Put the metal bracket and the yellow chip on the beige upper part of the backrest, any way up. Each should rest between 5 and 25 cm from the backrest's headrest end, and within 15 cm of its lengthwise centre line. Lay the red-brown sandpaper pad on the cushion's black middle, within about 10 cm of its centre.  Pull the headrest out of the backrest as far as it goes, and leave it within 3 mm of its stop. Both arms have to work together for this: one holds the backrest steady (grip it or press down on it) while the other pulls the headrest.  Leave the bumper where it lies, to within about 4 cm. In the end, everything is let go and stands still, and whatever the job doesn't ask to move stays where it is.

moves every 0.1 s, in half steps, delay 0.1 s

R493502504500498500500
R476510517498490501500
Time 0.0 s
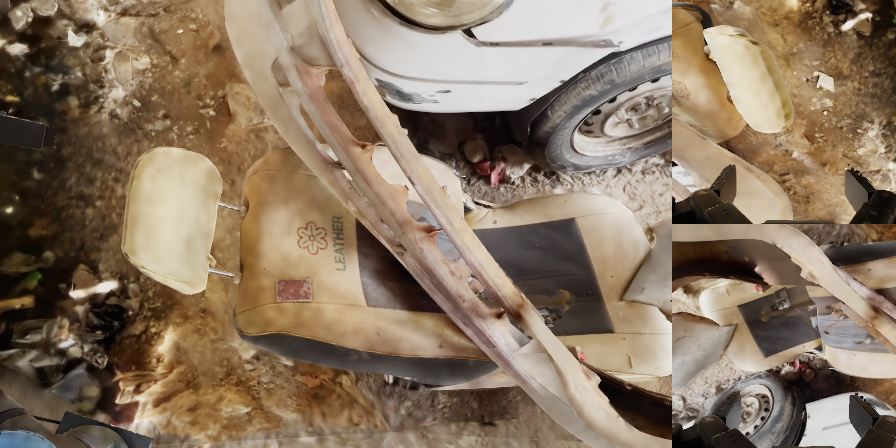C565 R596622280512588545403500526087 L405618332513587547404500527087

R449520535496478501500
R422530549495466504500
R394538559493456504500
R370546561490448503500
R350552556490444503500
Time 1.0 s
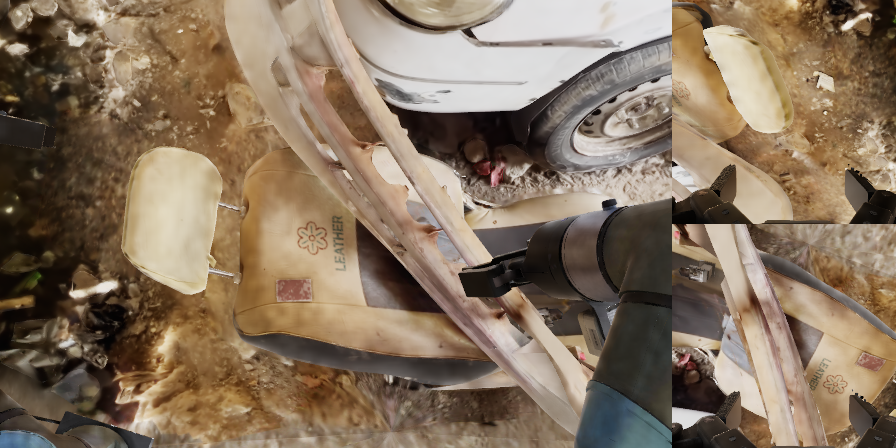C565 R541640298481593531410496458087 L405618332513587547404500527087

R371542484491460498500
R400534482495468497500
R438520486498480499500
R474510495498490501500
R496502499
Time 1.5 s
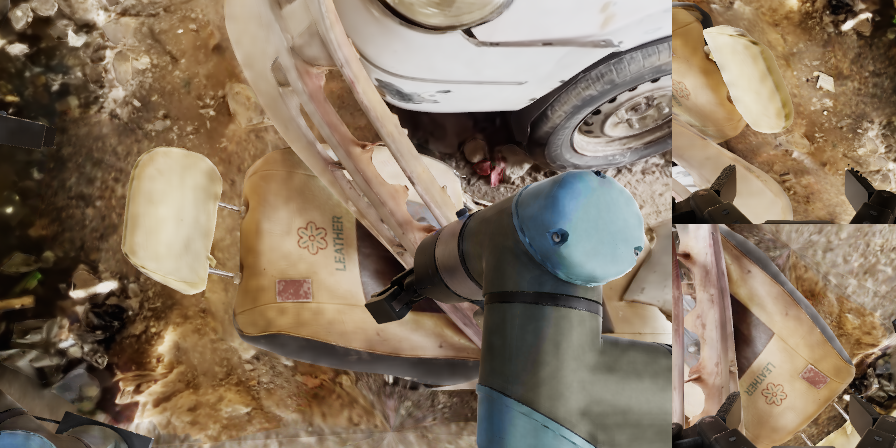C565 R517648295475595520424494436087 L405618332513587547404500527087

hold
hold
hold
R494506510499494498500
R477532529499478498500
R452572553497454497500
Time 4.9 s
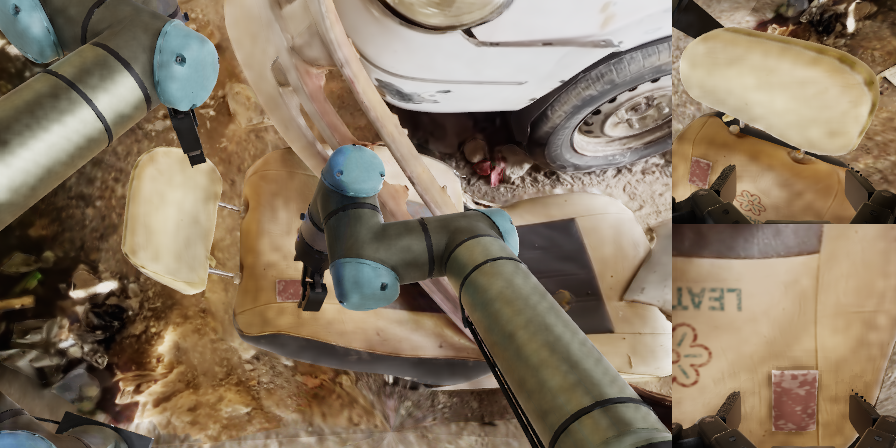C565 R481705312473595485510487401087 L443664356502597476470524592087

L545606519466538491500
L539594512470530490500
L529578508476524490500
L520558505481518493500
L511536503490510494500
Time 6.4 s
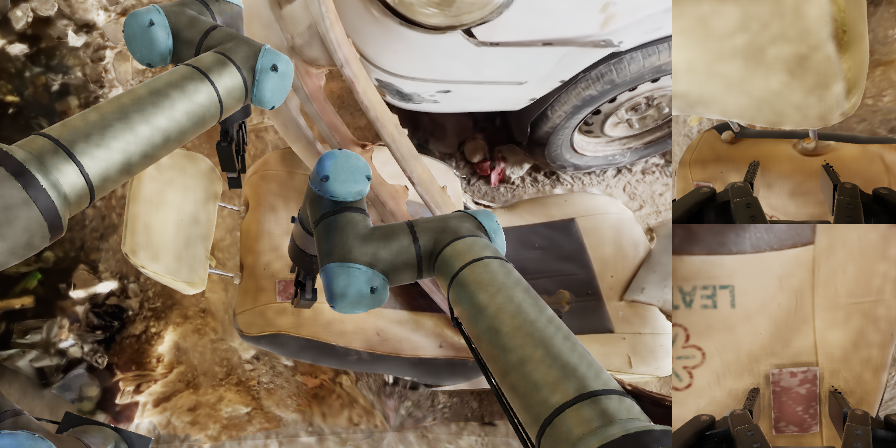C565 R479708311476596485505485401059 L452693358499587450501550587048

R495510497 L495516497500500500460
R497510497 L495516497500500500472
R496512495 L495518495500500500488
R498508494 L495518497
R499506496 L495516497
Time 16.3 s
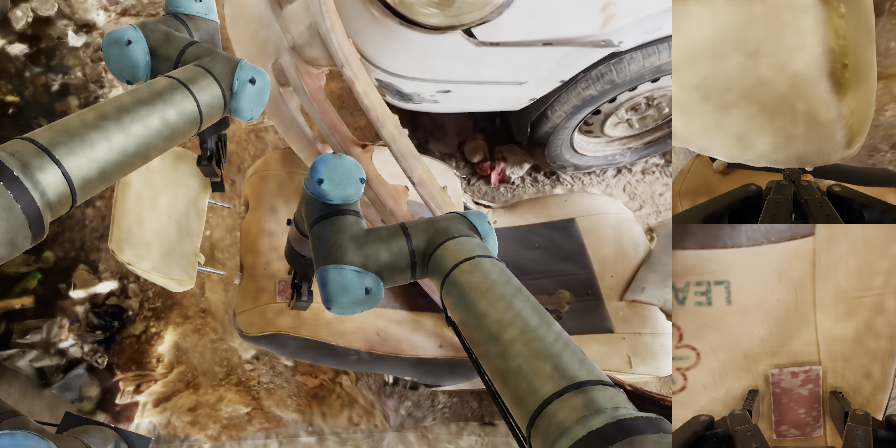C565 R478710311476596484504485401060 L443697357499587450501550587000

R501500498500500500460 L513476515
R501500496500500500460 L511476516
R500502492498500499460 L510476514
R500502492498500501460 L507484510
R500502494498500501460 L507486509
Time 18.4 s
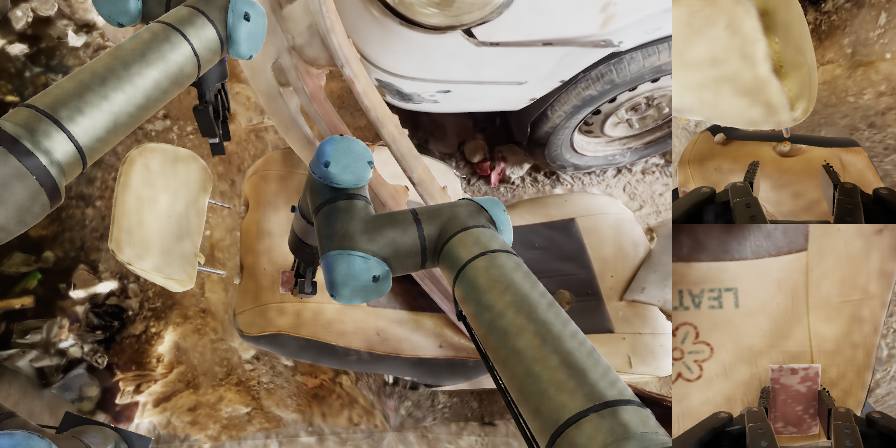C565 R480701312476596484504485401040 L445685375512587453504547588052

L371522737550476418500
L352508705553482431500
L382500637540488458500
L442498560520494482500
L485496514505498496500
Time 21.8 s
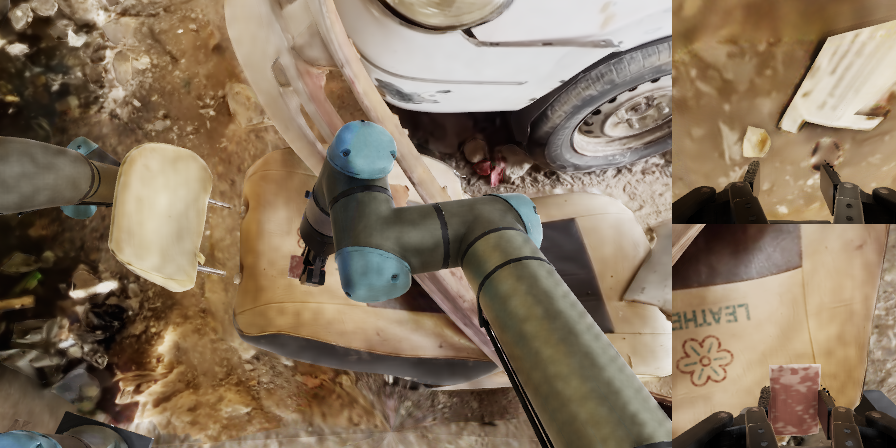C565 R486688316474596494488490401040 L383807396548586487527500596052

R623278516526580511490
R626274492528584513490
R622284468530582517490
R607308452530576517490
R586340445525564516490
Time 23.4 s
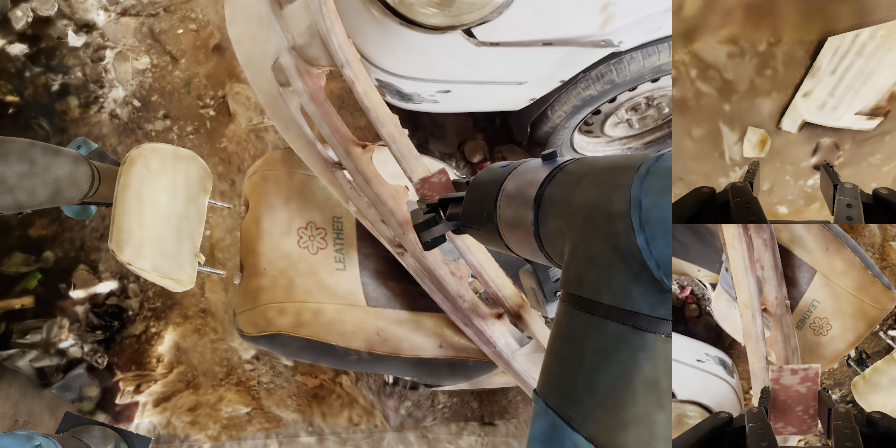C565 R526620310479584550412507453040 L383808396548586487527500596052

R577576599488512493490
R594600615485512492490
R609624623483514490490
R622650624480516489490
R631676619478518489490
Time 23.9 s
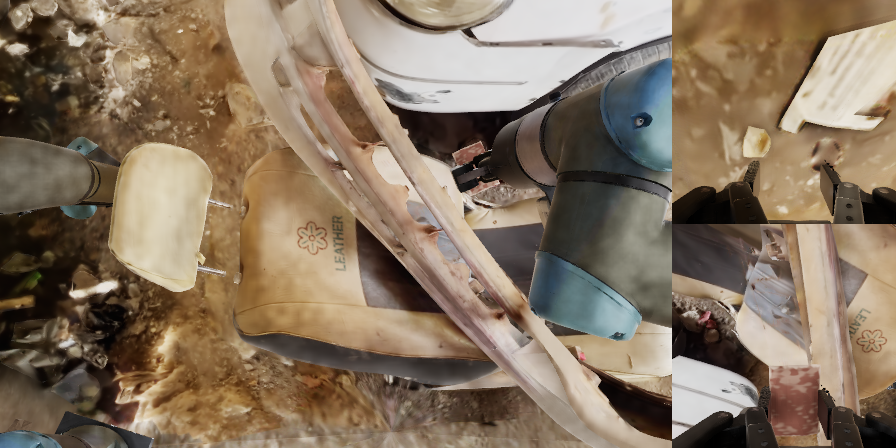C565 R546642334489590542408507460040 L383808396548586487527500596052

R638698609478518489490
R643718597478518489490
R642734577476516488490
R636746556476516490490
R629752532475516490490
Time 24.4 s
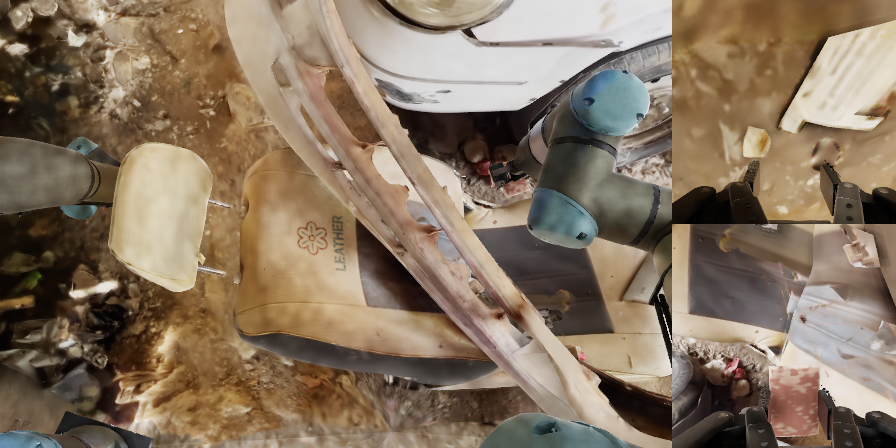C565 R577690356502597526405510472040 L383808396548586487527500596052

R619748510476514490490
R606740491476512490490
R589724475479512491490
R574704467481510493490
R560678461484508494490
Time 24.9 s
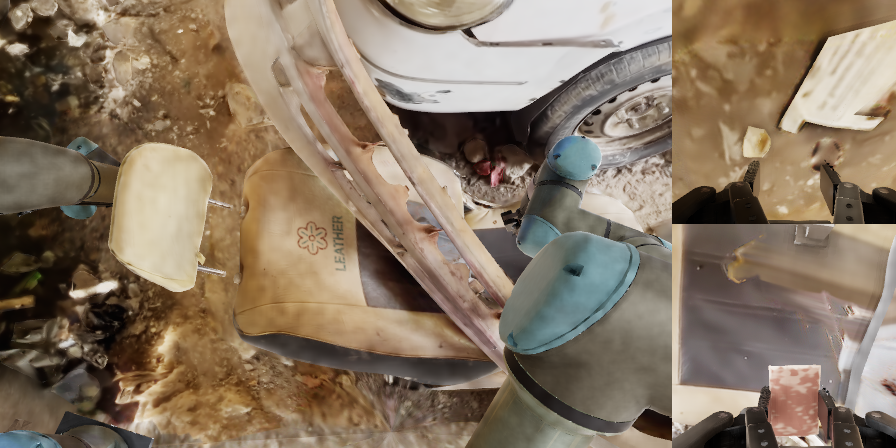C565 R602745356511599507403512480040 L383808396548586487527500596052

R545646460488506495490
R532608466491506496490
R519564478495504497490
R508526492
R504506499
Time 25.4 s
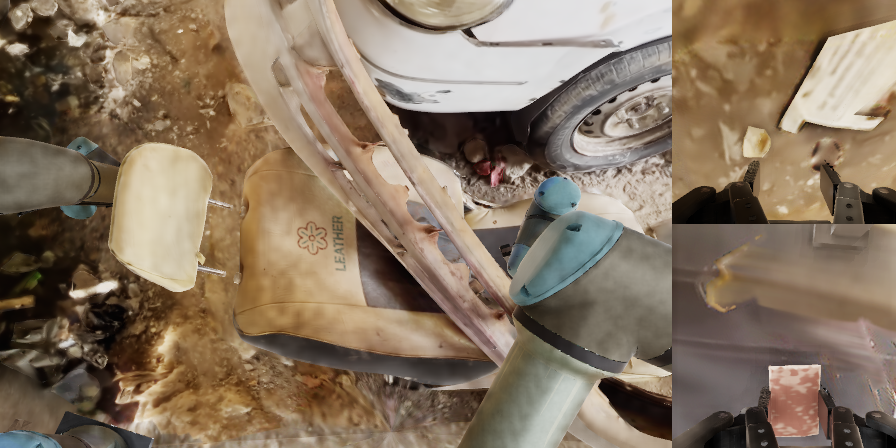C565 R610772349515599498402514483040 L383808396548586487527500596052

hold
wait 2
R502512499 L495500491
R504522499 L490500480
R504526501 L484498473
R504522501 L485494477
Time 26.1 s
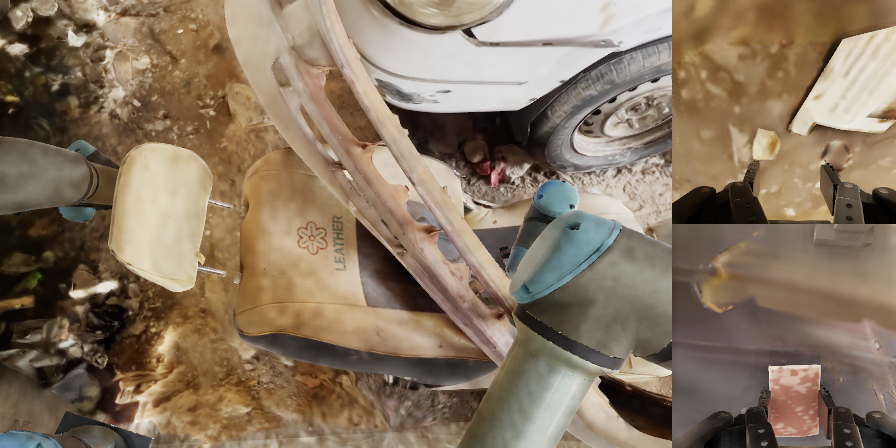C565 R610774349515599498402514483040 L382808393549586486527500596052

R502518501 L486500479
R504516499 L488504480
R502510499 L490512488
R502504499 L496516493
R501500502500500500517 L499520498
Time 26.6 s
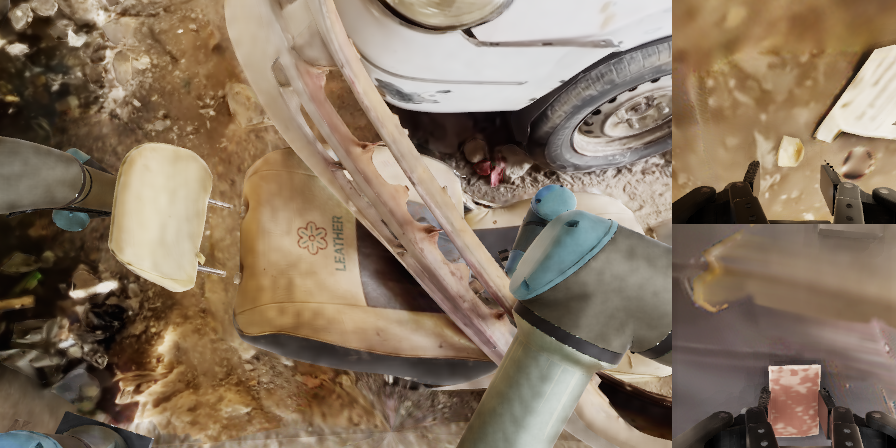C565 R611778349515599498402514483040 L379809389548586486527500596052

R501500502500500500517 L501520502
R500502500500500500517 L499522502
R500502500500500500512 L499522502
R498490501 L501512502
R496480499 L501504502
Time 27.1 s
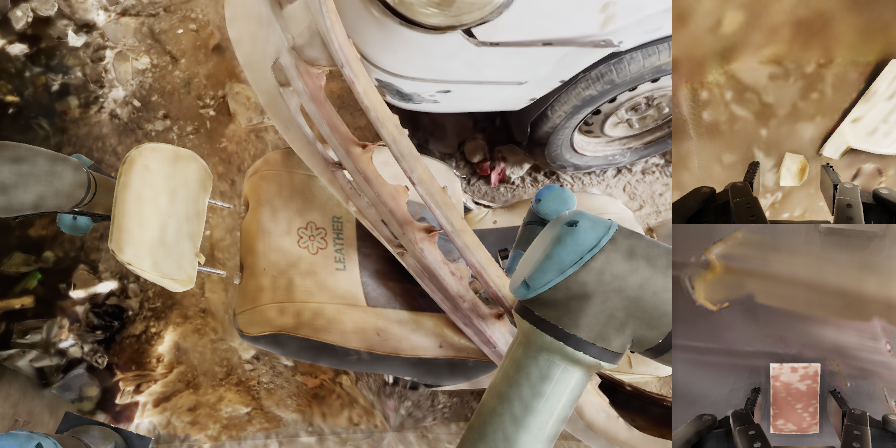C565 R611778349515599498402514483057 L379814388549586486527500596052

R496468501 L501498502500500500460
R496468501 L501498502500500500460
R496468501500500500506 L501500502500500500460
R494468502500500500506 L501498504501500502466
R494468502500500500510 L501500502501500502474
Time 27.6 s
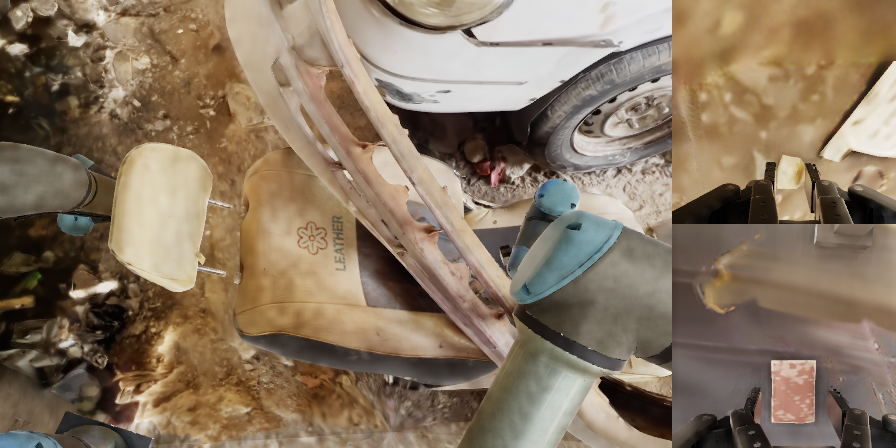C565 R610772349515599498402514483060 L379815388548586486527500596026

R494468502500500500505 L500500500500500500474
R496468501500500500509 L500498500500500500474
R497470503500500500505
R497478503500500500505
R496478501500500500505 L501490502
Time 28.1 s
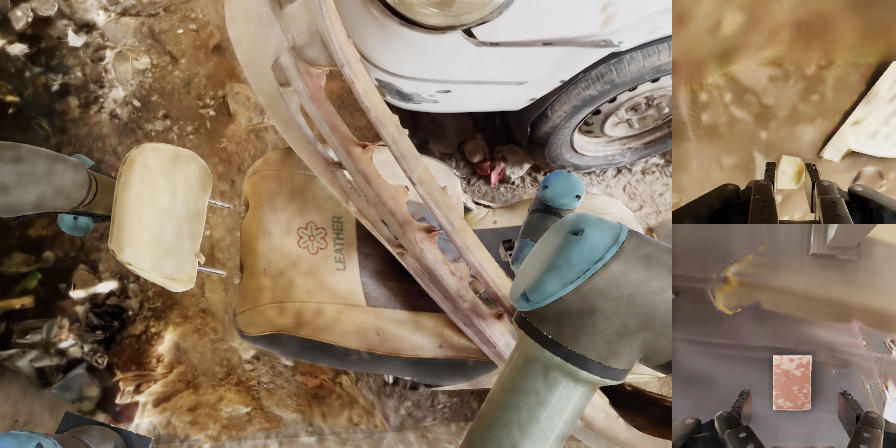C565 R609766349514599497402514483072 L379815388548587486527500596026

R496474501502500499505 L501482502
R496468501502500499509 L501476502
R494468502500500500505 L500476500
R495468504500500500510 L502476499
R495468504500500500505 L501476498
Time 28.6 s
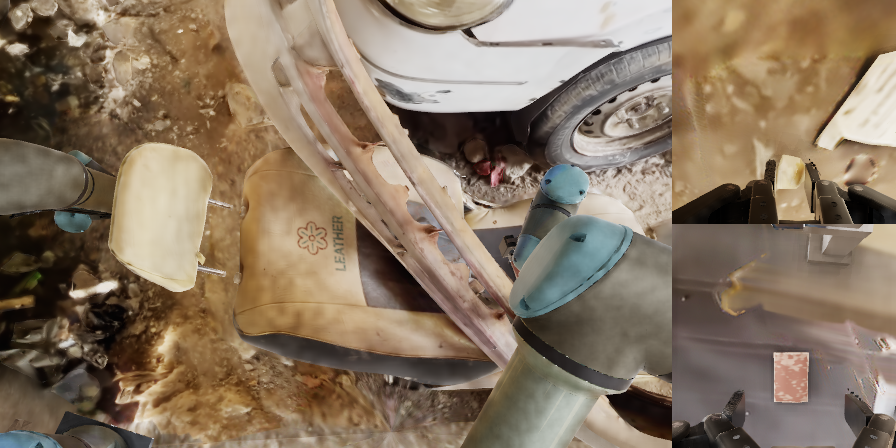C565 R608761349514599498402514483082 L379810389548587487527500596026

R499478502502500499505 L500482500
R498488501 L500488500
L500494500
R501496502 L500494500
R501496502 L499494498
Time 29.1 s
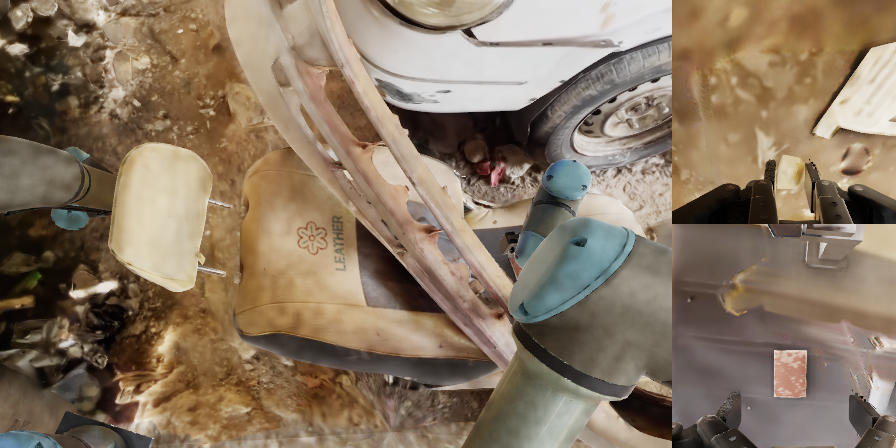C565 R608758349515599498402514483087 L379807389548587487527500596026

R501496502 L499494498
L499494498
L500494500
L500494500
hold
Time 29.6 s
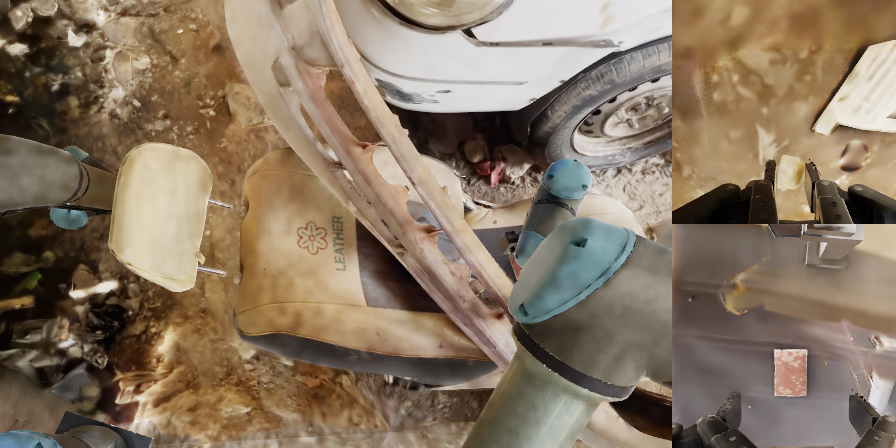C565 R608757349515599498402514483087 L379806389548587487527500596026

hold
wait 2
R501500498499502502500
R505500488499512504500
R512498476498526509500
R516498462497540513500
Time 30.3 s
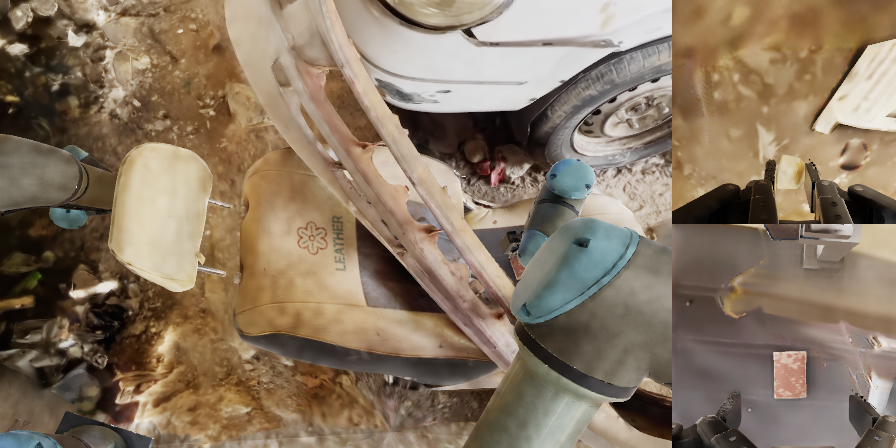C565 R608757348513599497401512488087 L379806389548587486527500596026

R519496449495550518500
R521494440493560521500
R521490434492568523500
R518486431490576524500
R515482427486580525500
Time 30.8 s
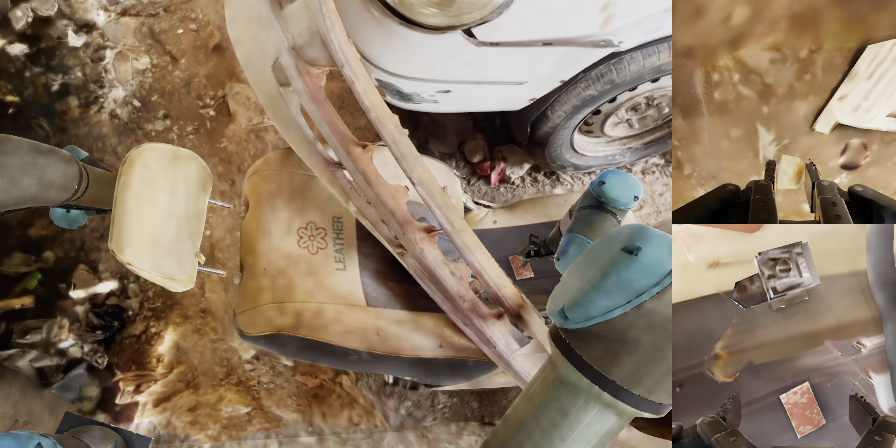C565 R613755336495599491405498532087 L379806389548587486527500596026

R513478428484582525500
R510474431482582526500
R507470436482580524500
R502470441479574522500
R502470448479568522500
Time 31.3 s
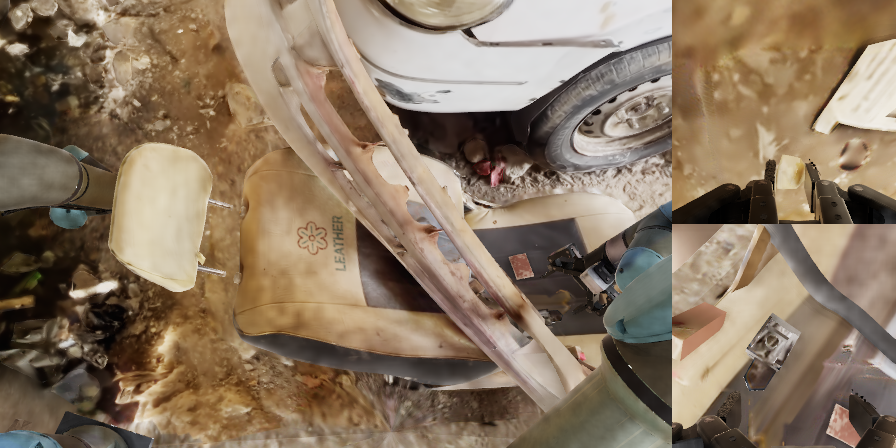C565 R615750321468594490446491583087 L379806389548587486527500596026

R500472456481560520500
R501474465484550517500
R499480473487536512500
R500488484492522508500
R498496492497510503500
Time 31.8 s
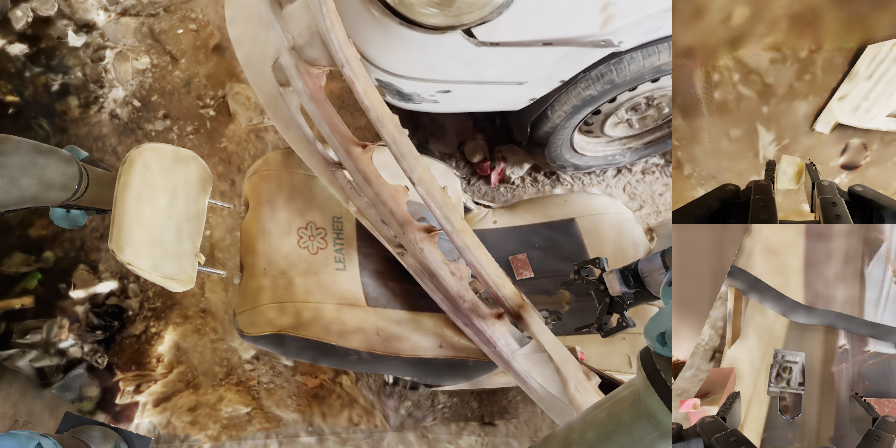C565 R616744312453588494484498599087 L379806389548587486527500596026

hold
hold
hold
hold
L503482510
L514434536499498498490
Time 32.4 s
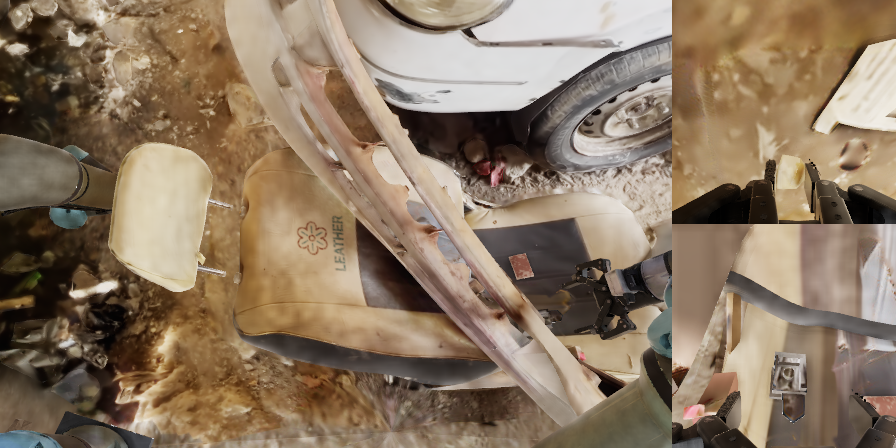C565 R616743312452588495487499599087 L379805389548587486527500596026

L530364571
L550290598499496496490
L566232602499496496490
L547314564
L551294550499496498490
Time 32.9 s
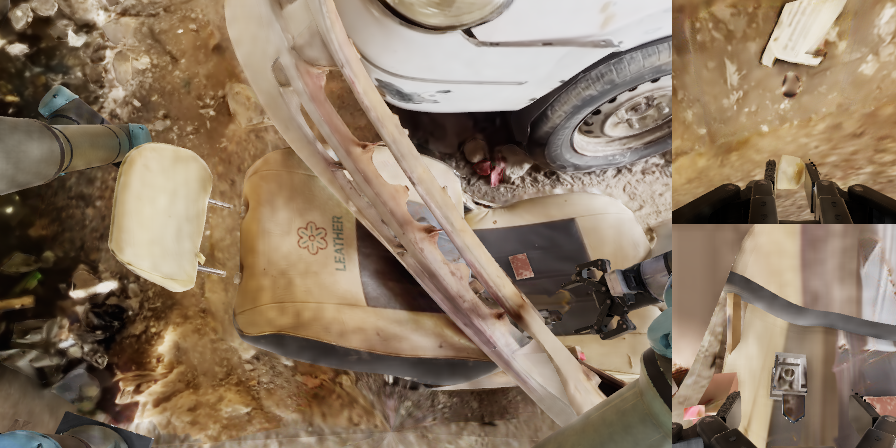C565 R616743312452588495487499599087 L388766405550586487525501597026

L564254536499494496490
L557280532
L555288510499496498490
L557278490498498499490
L550306492
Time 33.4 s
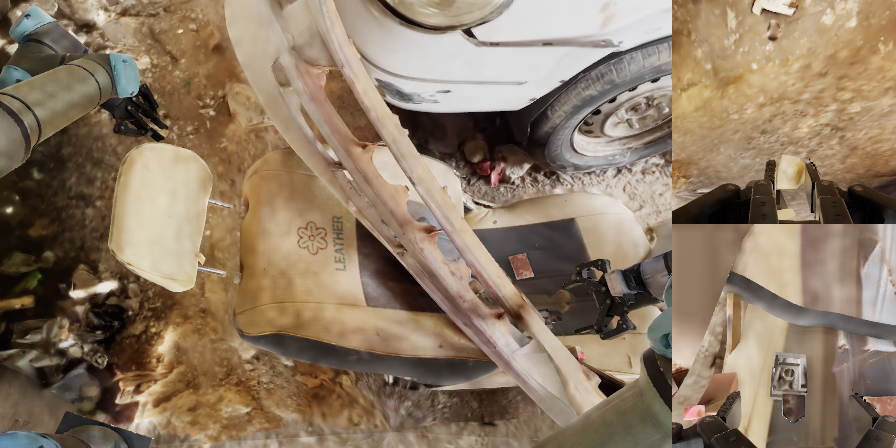C565 R616743312452588495487499599087 L400719411552585487521502598026

L541342482499498496490
L535364476
L534362474
L515440487
L504486499
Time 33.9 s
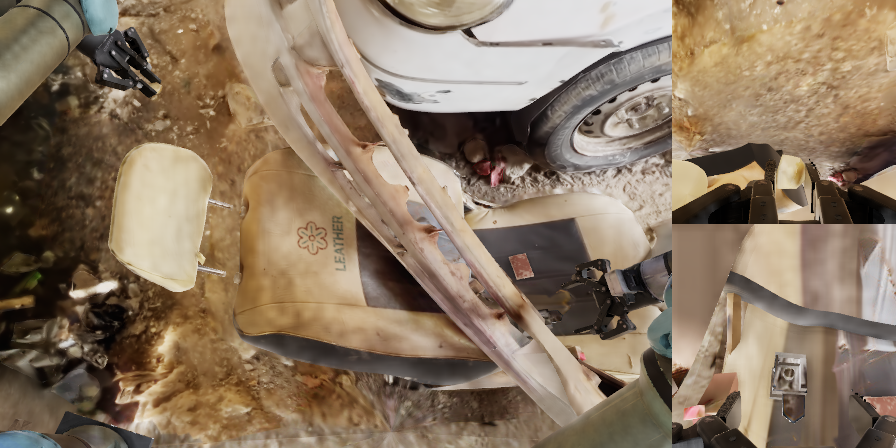C565 R616743312452588495487499599087 L409683406553584487520502598026

hold
hold
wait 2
L506504498
L523508492497498505490
L548516480496496509490
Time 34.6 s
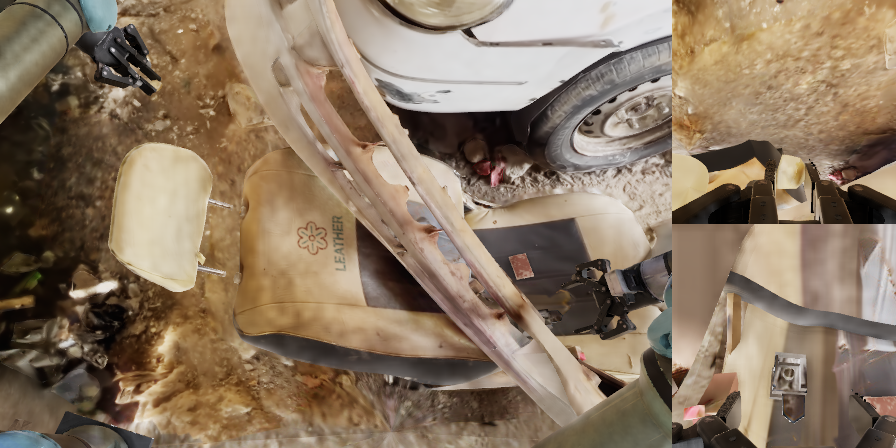C565 R616743312452588495487499599087 L410682406553584487520502598026

L572522469494496516490
L592528458495496518490
L606532448496494522490
L617536434499490525490
L620536425501488527490
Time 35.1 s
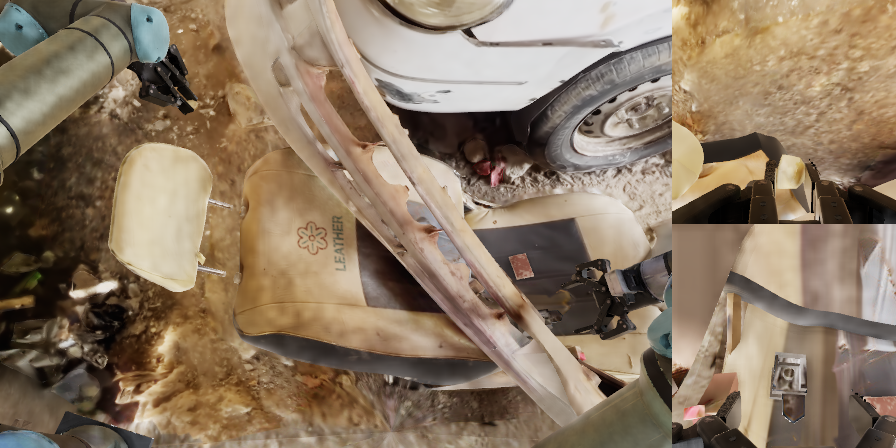C565 R616743312452588495487499599087 L430688397542590486515509598026

L624538416504486528490
L620536408505486526490
L616536401509484525490
L605532398512482522490
L596530397516480519490
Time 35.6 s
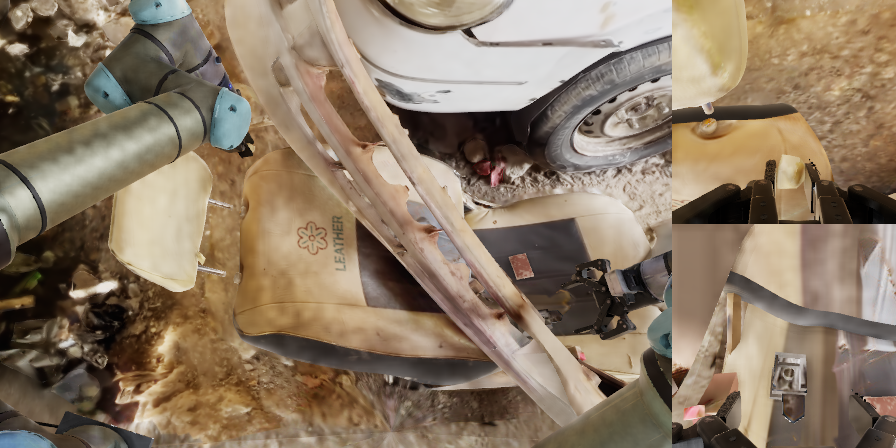C565 R616743312452588495487499599087 L457697377524597493502507600025

L584524398518480514490
L570520402519480509490
L558516409518480505490
L548514418515482502490
L538510429515484500490
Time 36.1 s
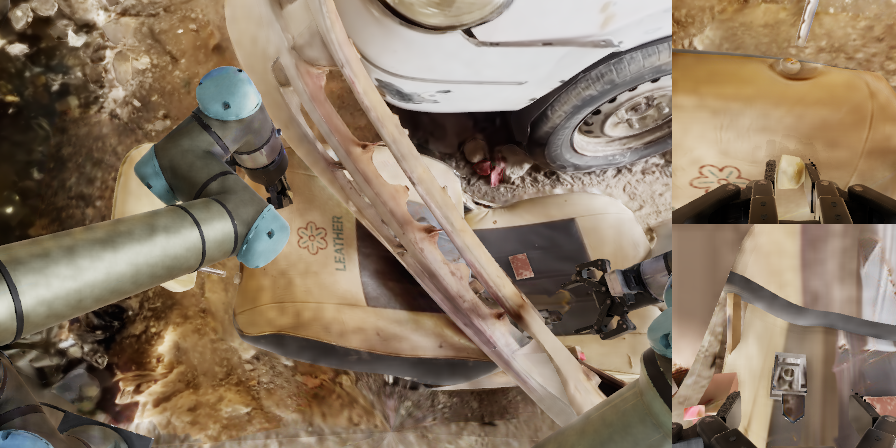C565 R616743312452588495487499599087 L475703354515598509486493599025

L528508442512488499490
L519504457510490499490
L510502475506494498490
L503500489
hold
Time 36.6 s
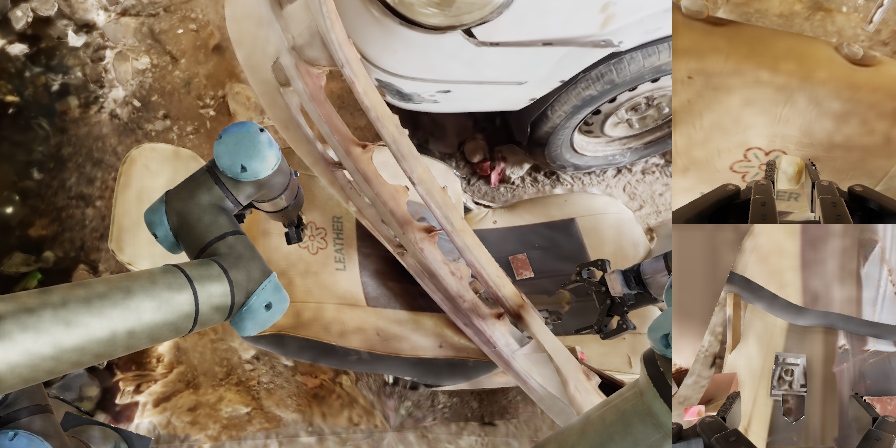C565 R616743312452588495487499599087 L480704344514597518478485596025

hold
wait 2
R496510499 L496510501
R491518498500502500500 L492518502
R485526498500504500500 L490524503
R483526499 L490522503
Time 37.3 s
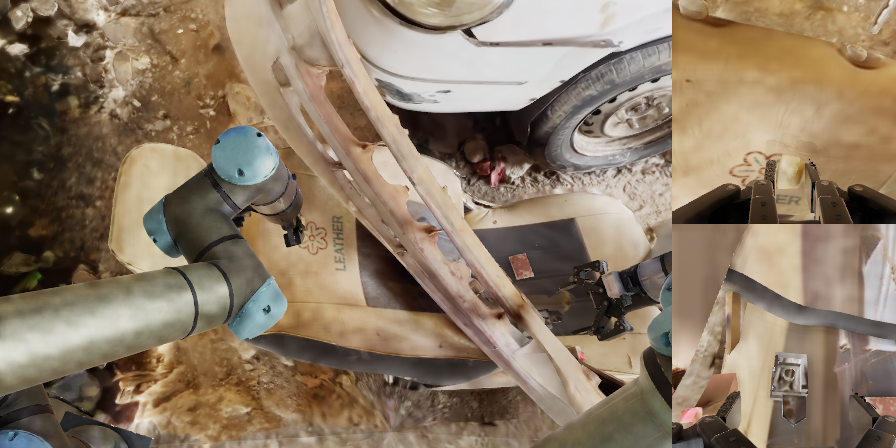C565 R615745311452588495488499599087 L479706344515597518478485596025

R482528497502504499500 L492520502
R484526496502504499500 L492520500
R484526496502506499500 L494512500
R487526497 L496506499
R485526498500504500500 L500502500500500500517
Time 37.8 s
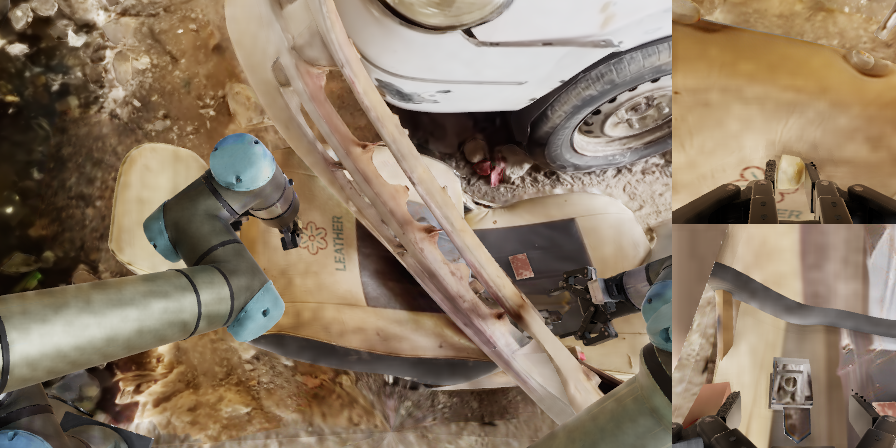C565 R611751311452588498491498600087 L478709344514597518478485596025

R485526498500504500500 L500502500500500500517
R483526499 L500502500500500500517
R485526498 L498502501498500501510
R489518499
R491516498 L502494499
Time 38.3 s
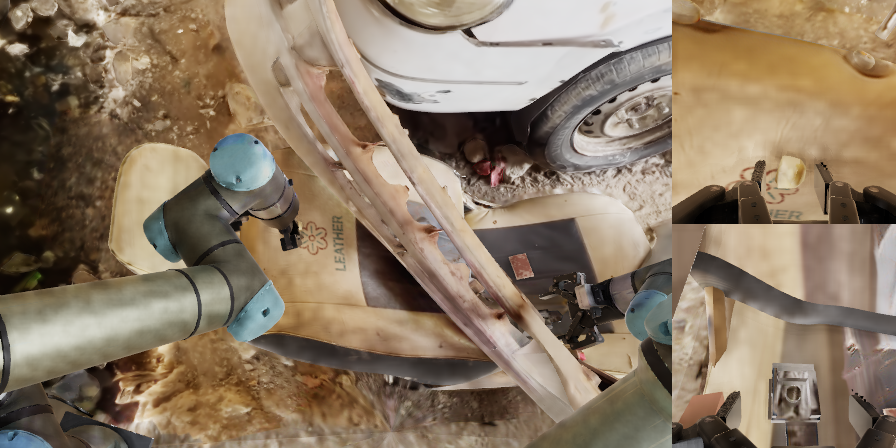C565 R608757310452588499493498600087 L478710344514597518478485596042

R490514501 L506486500
R490518501 L508480500
R490516501 L508482500
R492516500 L508484500
R490514501 L506484500
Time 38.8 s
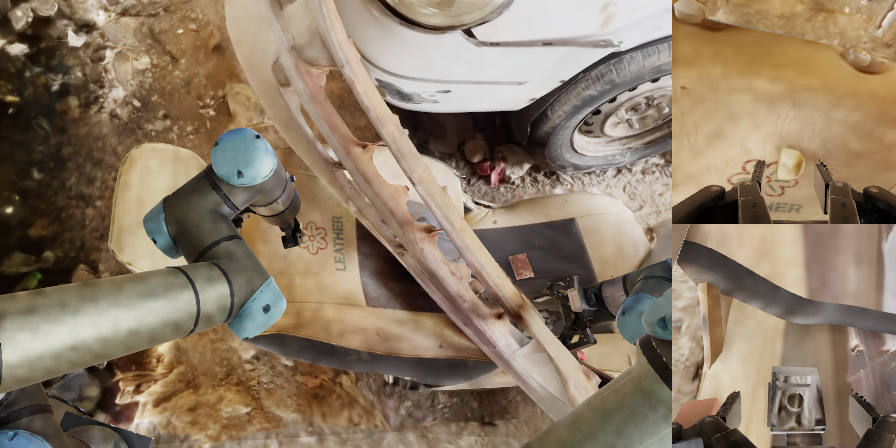C565 R606761310452588499493498600087 L479707344514597518478486596042

R492512500 L506484500
R494508500 L504490499
R498504501 L504490501
R498500501 L504490501
L504488501
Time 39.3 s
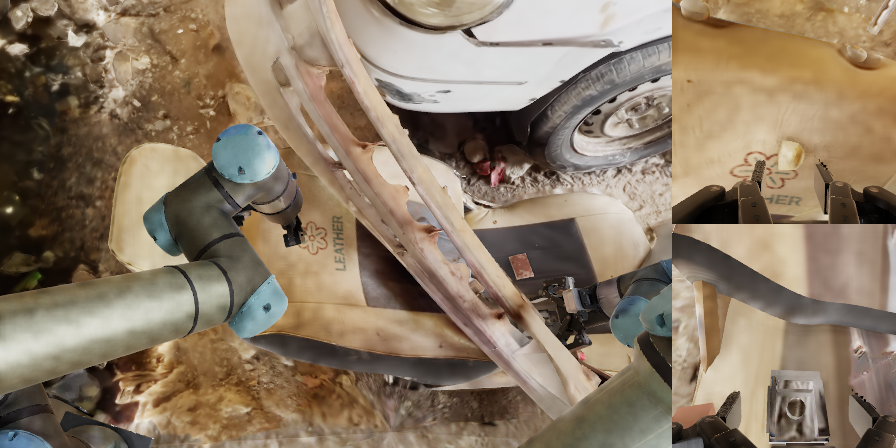C565 R605763310452588499493498600087 L480705344514597518478486596042

L504490499
L504490499
L504490501
L504492501
L502492501
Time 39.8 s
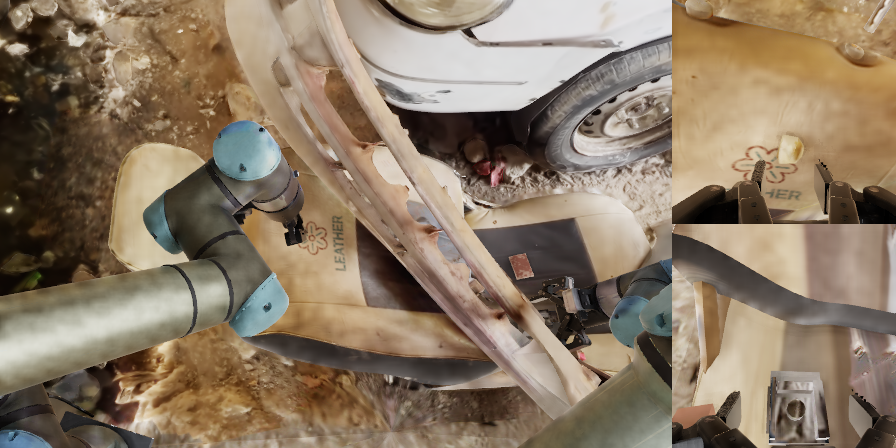C565 R605763310452588499493498600087 L480703343514597518478486596042

L502492499
L502492501
L504492501
L504492501
L504492499
